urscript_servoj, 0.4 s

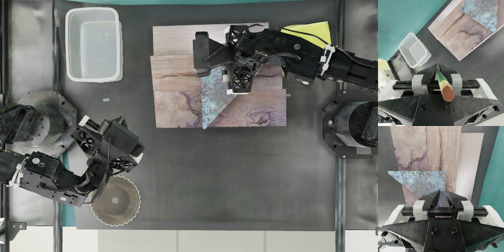R joints -22 6 12 7 59 -28, 144 -66 145, 0 25 -97, 100 5 1, 15. L joints -27 -12 32 39 83 -83, 5 188 195, 62 -16 -77, -58 -75 -31, 4. Camera 0 13 857, -1 2 -100, 0 -100 -2
servoj([-0.3876, 0.0998, 0.2026, 0.1151, 1.0297, -0.4845]) # right
rq_move(207) # right
servoj([-0.4657, -0.2089, 0.5532, 0.6873, 1.4445, -1.4439]) # left
rq_move(242) # left

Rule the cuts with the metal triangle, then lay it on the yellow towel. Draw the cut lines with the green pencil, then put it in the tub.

servoj([-0.6518, -0.1352, 0.4323, 0.2231, 1.0791, -0.8276]) # right
rq_move(255) # right
servoj([0.1436, -0.2862, 0.5014, 0.2838, 1.5419, -0.9161]) # left
rq_move(255) # left
